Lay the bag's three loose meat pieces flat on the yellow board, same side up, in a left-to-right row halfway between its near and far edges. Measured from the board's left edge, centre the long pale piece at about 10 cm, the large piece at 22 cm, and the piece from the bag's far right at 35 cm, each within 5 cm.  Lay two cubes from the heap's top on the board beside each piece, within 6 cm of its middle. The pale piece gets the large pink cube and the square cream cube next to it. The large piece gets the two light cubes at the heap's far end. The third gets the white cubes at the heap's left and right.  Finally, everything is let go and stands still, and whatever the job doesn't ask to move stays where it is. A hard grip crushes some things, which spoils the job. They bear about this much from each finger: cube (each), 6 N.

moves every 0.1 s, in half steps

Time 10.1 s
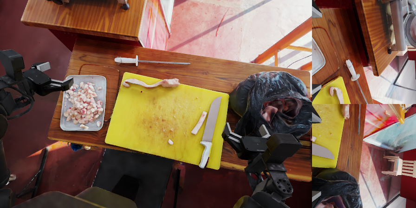C579 R572628261508557582600495494107e533622152 L412636309543561567585498447106e376621197

R527504506490504503460
R554508512483508506460
R570502521478510505460
R568504522475512508467
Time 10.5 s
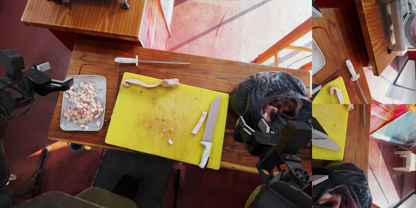C579 R582630262510568573599498488061e545621160 L412636309543561567585498447106e376621197

R569504524481506506480
R536494514483508506490
R512498505487508504500e608416475
R528502503473514509500e640386496
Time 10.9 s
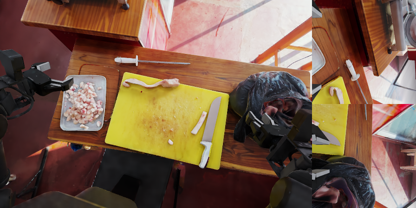C579 R588631265509572569599500487046e556617165 L412636309543561567585498447106e376621197

R556500503459520511500e665354522
R573490504452526514500e667338555
R585482502444530516500e661322576
R596474498440534517500e649306590
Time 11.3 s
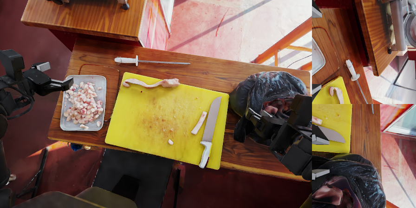C579 R591637269507583555599503483046e574602171 L412636309543561567585498447106e376621197

R609470492437538519500e628304603
R621472484435542515500e597322616
R612472476450538508500e561364583
R599476480459532505500e532402580
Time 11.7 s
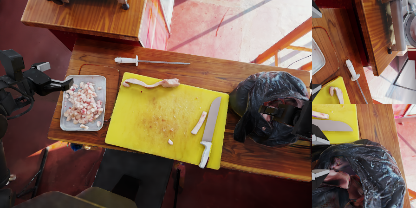C579 R604635268505597525594504466046e588580186 L412636309543561567585498447106e376621197

R564488496472520503500
R524498509481510506500
R513496508489506504500
R514496504490504503500
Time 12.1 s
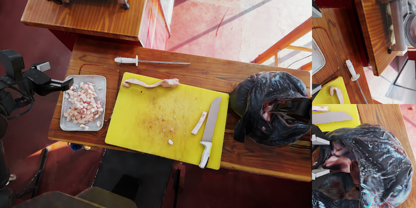C579 R610634269503599512591502458046e588571198 L412636309543561567585498447106e376621197

R512500505489504504500
R516498503488506502500
R514496504488506502500
R513498502488504502500
